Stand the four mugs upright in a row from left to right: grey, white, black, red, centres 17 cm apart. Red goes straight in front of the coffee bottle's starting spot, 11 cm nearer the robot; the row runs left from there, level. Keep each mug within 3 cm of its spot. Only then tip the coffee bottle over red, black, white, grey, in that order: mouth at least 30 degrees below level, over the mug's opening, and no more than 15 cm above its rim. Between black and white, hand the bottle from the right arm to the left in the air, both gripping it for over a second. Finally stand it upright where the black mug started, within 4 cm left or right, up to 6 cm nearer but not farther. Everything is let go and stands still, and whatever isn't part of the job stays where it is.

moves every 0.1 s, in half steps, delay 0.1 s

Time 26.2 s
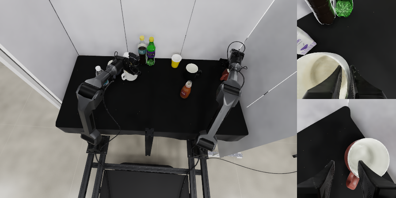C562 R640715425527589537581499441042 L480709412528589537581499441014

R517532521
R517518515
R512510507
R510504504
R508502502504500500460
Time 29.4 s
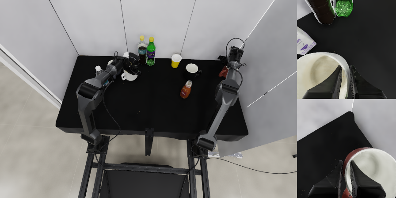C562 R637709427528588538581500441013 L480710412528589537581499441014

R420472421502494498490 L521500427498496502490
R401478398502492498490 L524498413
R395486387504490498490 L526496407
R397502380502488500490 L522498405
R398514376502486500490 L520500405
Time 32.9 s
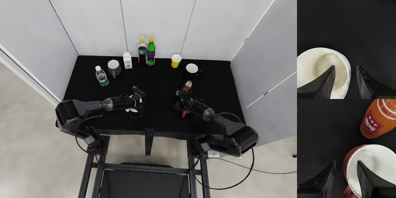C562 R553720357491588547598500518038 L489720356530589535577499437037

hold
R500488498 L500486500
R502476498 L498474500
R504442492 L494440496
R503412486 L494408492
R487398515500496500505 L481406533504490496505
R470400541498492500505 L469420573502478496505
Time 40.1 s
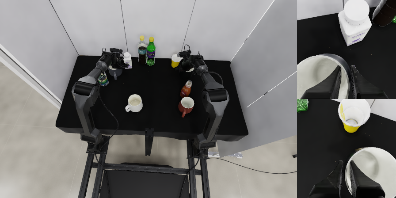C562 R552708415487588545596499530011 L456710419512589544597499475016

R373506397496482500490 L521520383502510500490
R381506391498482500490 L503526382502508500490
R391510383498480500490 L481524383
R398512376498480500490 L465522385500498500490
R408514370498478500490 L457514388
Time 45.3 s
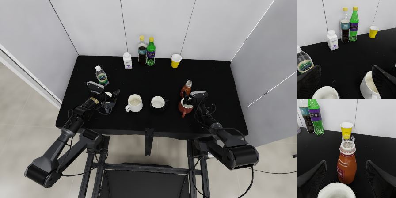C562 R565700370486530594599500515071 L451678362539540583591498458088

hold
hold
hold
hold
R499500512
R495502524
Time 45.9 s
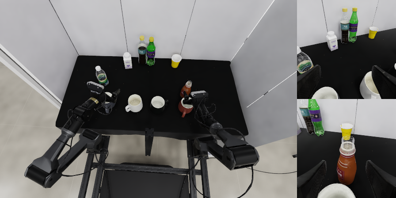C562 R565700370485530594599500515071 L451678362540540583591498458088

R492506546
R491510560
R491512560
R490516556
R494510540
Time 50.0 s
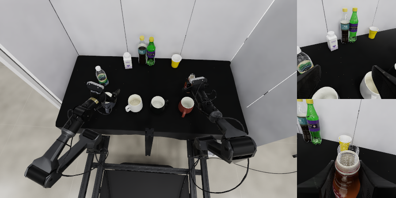C562 R565688382486528595596482519040 L451678362539540583591498458088

R518508443516476409490
R515512441516478405490
R515518441514478403490
R516524445512480403490
R514528449510480405490
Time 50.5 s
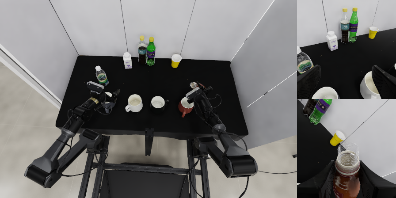C562 R568687370487522597562426526040 L451678362539540583591498458088

R508530458508480406490
R507532468508480408490
R505530480504480410490
R502526490502480414490
R498520498502478416490
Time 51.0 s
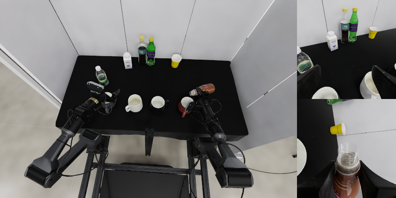C562 R569691364486523596503403524040 L451678362539540583591498458088

R498518502502480418490
R494516504502478420490
R492512504505478422490
R488508505505476428490
R488508507505476430490
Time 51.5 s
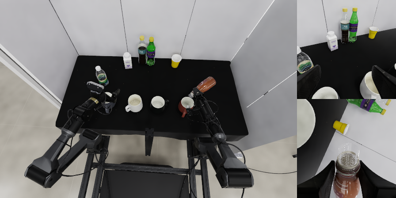C562 R568691364485524596449415513040 L451678362539540583591498458088

R486508507505476434490
R484508507505476434490
R486508505504480448490
R490508504502486462490
R496512504499492478490
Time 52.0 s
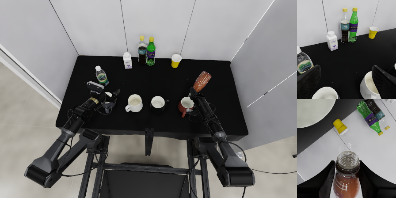C562 R566690365481525595420440500040 L451678362539540583591498458089

R496512502497496488490
R498510502496498494490
R498510502496498496490
R498510502
R500508502
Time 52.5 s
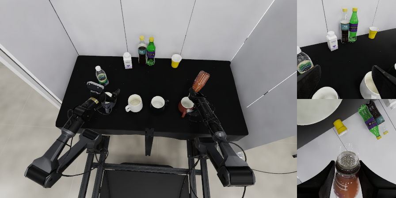C562 R566691365480526595417444498040 L451678362539540583591498458089

R500506502
R500506502
R500504502
hold
hold
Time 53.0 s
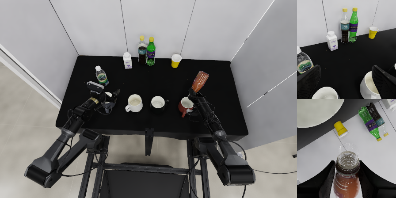C562 R565692365480527594417444498040 L451678362539540583591498458089

hold
hold
R504502500498504510490
R506502498495508520490
R510504496492518546490
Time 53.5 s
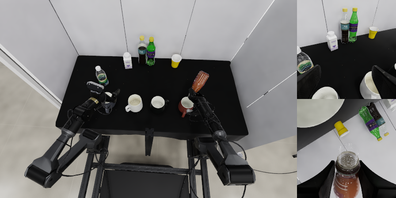C562 R566692365480527594419442500040 L451678362539540583591498458089

R516506495487526569490
R520506493486532585490
R520508491486536593490
R515506487488534597490
R513502487490532599490
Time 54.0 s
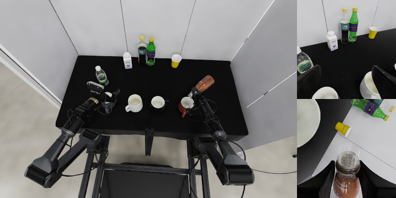C562 R569693365487527595463409521039 L451678362539540583591498458089

R478492497488516597490
R446482506488502593490
R395478519489474563490
R359476530490454534490
R335484523493442512490
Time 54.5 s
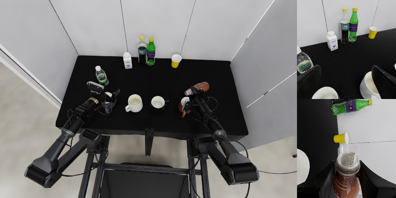C562 R557691367470527592513406532039 L451678362539540583591498458089

R324488514496438500490
R328500496503436486490
R333506487511434475490
R375508483528440459490
R417508486542448448490
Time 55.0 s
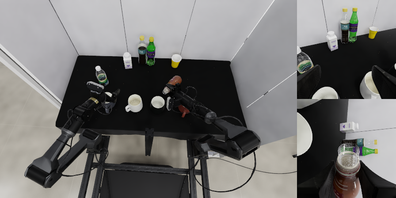C562 R523692369438533571488406533039 L451678362539540583591498458089

R456506490551456442490
R474502495555460442490
R480498495556462445490
R480496493556464447490
R480494491556464451490
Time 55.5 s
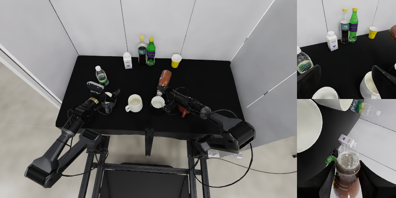C562 R518694369433536565450413496039 L451678362539540583591498458089

R477492489556464453490
R479492489552464456490
R477490487552466458490
R481492489541472468490
R485492489531478477490
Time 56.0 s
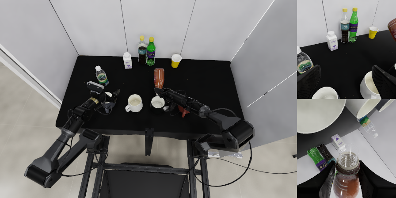C562 R514693368430536561431445453039 L451678362539540583591498458089

R490494492518488489490
R494494492510492496490
R494494494506494500490
R496494494
R496496494
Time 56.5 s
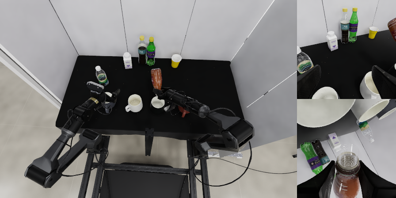C562 R513693367429535560431452447039 L451678362539540583591498458089

R496496494
R498498496
hold
hold
hold
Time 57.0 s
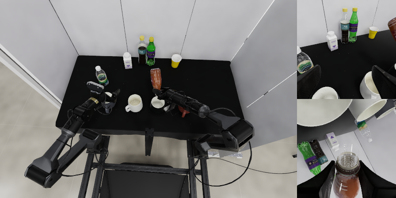C562 R513692367427534560432452445039 L451678362539540583591498458089

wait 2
R504502500490506506490 L508500500500504502500
R506502502483510513490 L514500499502506502500
R512504505463522530490 L532502497504514504500
R518504507448534542490 L550504494506522506500
R522504509436542555490 L560510491506528508500
R527502511431546561490 L566516489504530508500
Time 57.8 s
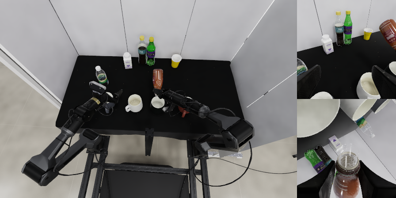C562 R514693367429535561438428469039 L457676361547536580586501449089

R524498507431544565490 L565518485504530508500
R524494505431544567490 L567518481506532508500
R520490501431542569490 L565518477506530508500
R516484497433540573490 L565518473506530506500
R499474484433532575490 L563518471504530506500
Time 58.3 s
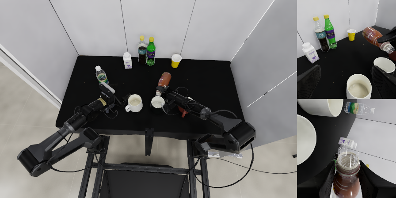C562 R517693367432533565477406523039 L470677357562534571573507432089

R483462473433526577490 L563520469506530508500
R466442453431518579490 L561520465508530508500
R457430442429512577490 L558520463508530506500
R455426438427508575490 L556518459508530506500
R453426438427506575490 L554518458508530506500
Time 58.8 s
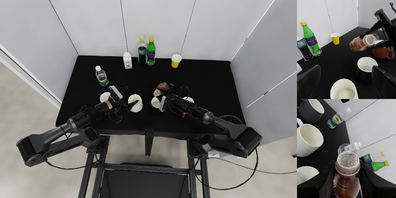C562 R511683358425526561529430565039 L482679350574531559558513420089

R453440442427504569490 L552518456506528506500
R456452446427502565490 L548520456506528506500
R466466461442502551490 L536518464506522506500
R477474473456502538490 L527516473506518506500
R487478489477502523490 L517516483502512506500
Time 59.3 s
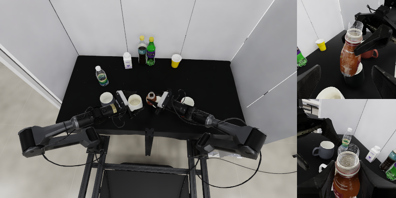C562 R502676348417520553548477585039 L490680343582529549546517413089

R494482496489502515490 L510514490500506504500
R498482498496500508490 L506514494
R498484498500500506490 L506514494
R498484500 L504514494
R498484500 L504516496
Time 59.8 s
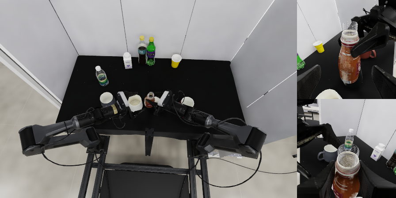C562 R502675347417519552550487585039 L491680342583529547543519412089

R498486498 L504512496
R498488498 L502508498
R498492500
R500496500
hold
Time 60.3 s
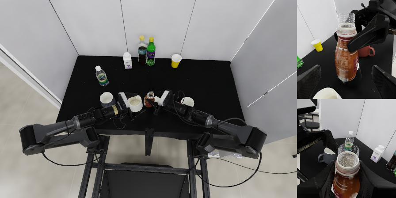C562 R501673347416517552551487585039 L491682341583531546542518411089

hold
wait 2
L512502505
L525504513
L543508524
L557506532
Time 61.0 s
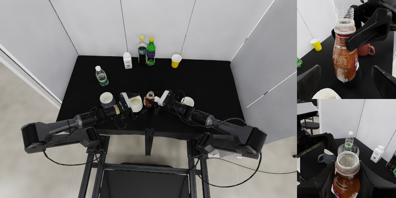C562 R501673347416517552550487585039 L494684342583532546541519411089

L560504535
L556504534
L541502526
L527494521
L515490513
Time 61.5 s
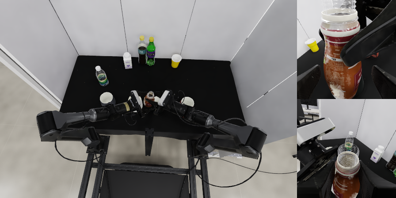C562 R501673347416517552550487585039 L504689348583534545541520411089

L508488510
L504488508500498496460
L502486506500498496460
L502486506500498496460
L504486502500500496460
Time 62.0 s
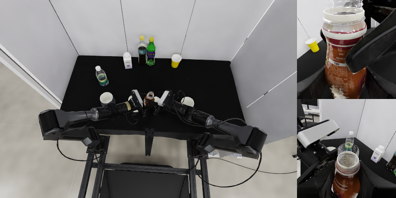C562 R501673346416517552550487586039 L505689349582533546542519411058

L504488502502500496460
L504488502500500496460
L502490502
L502490502
L502492502
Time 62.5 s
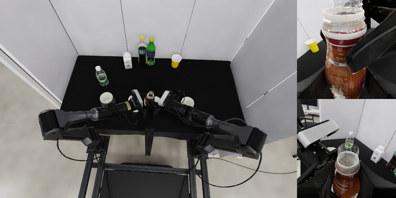C562 R501673346416516552550487585039 L505689349583533545541519411058

L502492502
L502494502
L502494502
L502494502
L500494502
L500494500
L500496500
hold
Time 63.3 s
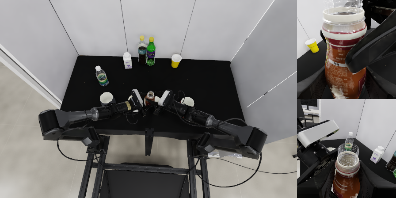C562 R501673346416516552550487585039 L505688349583533545542518411058

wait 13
R500502502498500500528
R500502500498500500528
R500502500498500500524
R502502498500500498506 L498504500
R502500500 L498508500
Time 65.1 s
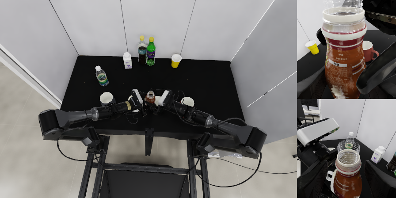C562 R501673346416516552550488586066 L506687349583531545542518411058

L498508500
L498506500
L498506500
L498506500
L498506500
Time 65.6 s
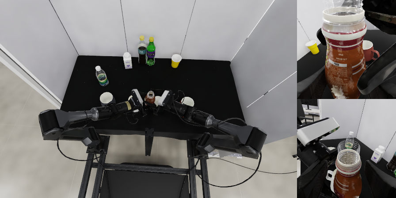C562 R501673346416517552550487586066 L506688349583532546542519411058

hold
hold
R508494492500498502500
R513490485
R533490471500496502500
R550494462498496500500
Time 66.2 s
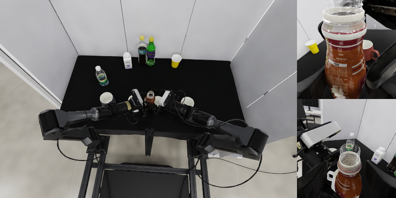C562 R502671345415515551549488586066 L506688349583532545542518411058

R577502475496506500506
R596508492496518500506
R608512537494540506500 L498502498492496496490
R611514573495554512500 L498504498482494491490
R618518591495564514500 L496510496457484480490
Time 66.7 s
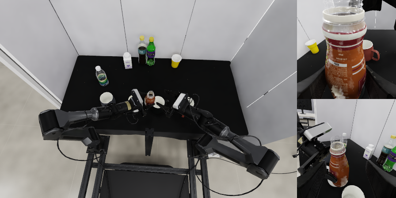C562 R519668344421512561560490580071 L505688349583532546543516411058

R624518591495566514500 L494514492437476469490
R627522576495564512500 L489518488422470461490
R631526566494564510500 L489520486414468456490
R604524543496550508500 L489518486412466454490
R577520527496536506500 L489516486412464454490
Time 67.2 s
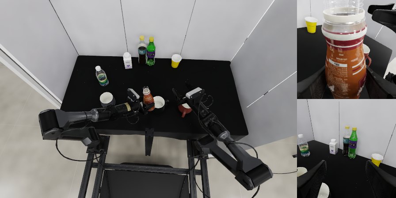C562 R544672361455509589589500546071 L504692348582535546557466425058

R543512512498520502500 L489514486412462454490
R520508505500510500500 L487514487414462454490
R508508502 L489514488416462454490
R504508500 L492510490418462454490
R502506498 L500498498422464453490
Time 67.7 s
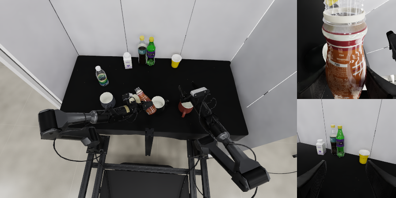C562 R552673363466509593594502534071 L501696346580538547550415485058

R502506498 L506486506426464451490
R500504500 L513472513432464449490
L517460521436464447490
L515456529442464447490
L512456536444462446490
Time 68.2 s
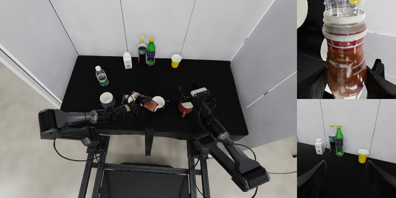C562 R552674363466509594594502534071 L503692348580534550514409540058

L506456544450462448490
L500456548452462446490
L494456550456464448490
L492458548460466450490
L492466540470472459490
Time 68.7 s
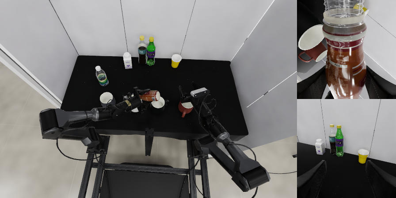C562 R552674363466509594594501534071 L503685355577526559475428565058

L493474530479480469490
L497484520491488482490
L501490512498494492490
L502492508
L502492506
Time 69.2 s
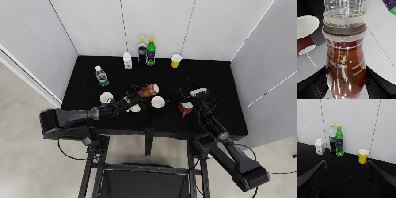C562 R552674363466509594594501534071 L502682359574522564457442569058

L502492506
L502492506
L502494504
L500496504
L500498502
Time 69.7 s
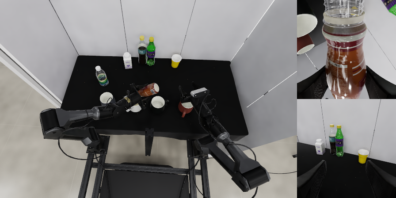C562 R552674363466509594594501534071 L502681360573521565456441568058

hold
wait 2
L502506494504504508490
L505512486511510516490
L511526470526522535490
L514542453538532550490
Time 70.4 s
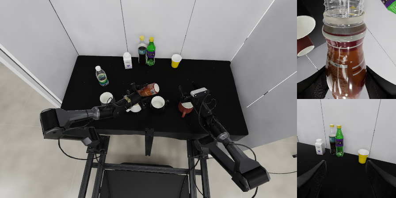C562 R552674363466509594594501534071 L502681360574521564460436566058

L511554441551542564490
L507562436555546568490
L497560440561548567490
L490556446565548565490
L457544472567536561490
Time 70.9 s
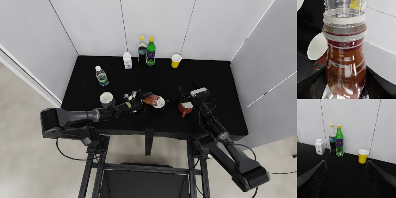C562 R552674363466509594594501534071 L503691350579533552513408538058

L428536495569524557490
L391520527552498538490
L366508550537478522490
L350498553522460505490
L346496547514452497490
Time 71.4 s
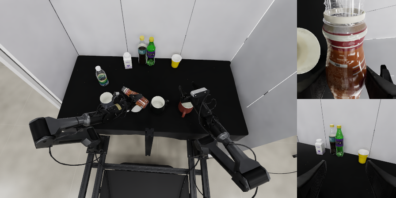C562 R552674363466509594594501534071 L482694357568531566536407507058

L367492536499450476490
L391488529484450457490
L437482521471462439490
L471474517467470433490
L487472517467476431490
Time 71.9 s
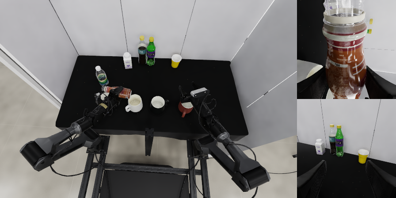C562 R552674363466509594594501534071 L462690364551523583508403522058

L491466520469478433490
L485464525471476431490
L481466527471474433490
L479468527475474437490
L475470527475474437490
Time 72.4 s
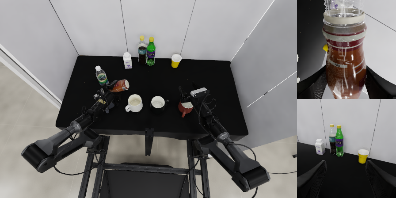C562 R552674363466509594594501534071 L459681369543515589454419536058

L479480521480480451490
L485486517486486463490
L492496508491494480490
L498502504494498490490
hold
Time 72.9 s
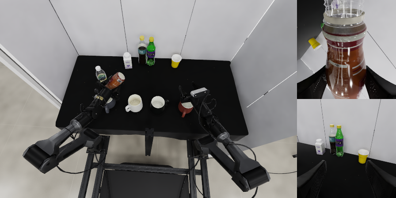C562 R552674363466509594594501534071 L455678372537513592432437537058

L504506498
L504506498
L504506498
L504504498
hold
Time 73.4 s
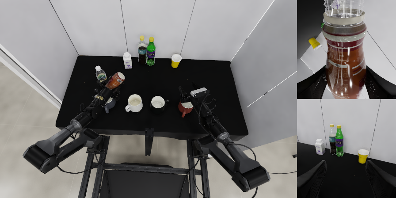C562 R552674363466509594594501534071 L455678372538514592432437538058

hold
hold
hold
R494500498500496500500 L504506496502504510490
R490498496500494500500 L510512492507508518490
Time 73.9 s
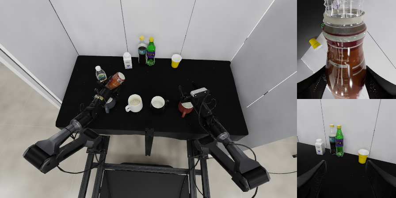C562 R552674363466509594594501534071 L455678372538514592433436538058

R476494491502488500500 L519526479514518541490
R463492488504484498500 L529540467521528561490
R455490484504480496500 L528550461529532577490
R453486482504478496500 L528552459534534585490
R453484480504476496500 L518548461538534586490
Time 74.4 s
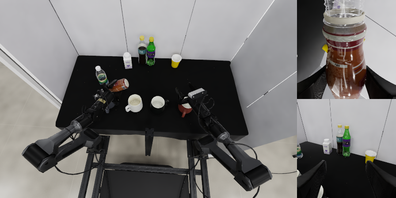C562 R545673361456509589590500544071 L460686367547521586471412537058

R453484478504476496500 L508542466542532586490
R453488476502476496500 L509532472544532582490
R453488476502476496500 L513526475546532584490
R455488474502478496500 L531514479548538580490
R457490474502478496500 L545506482549542578490
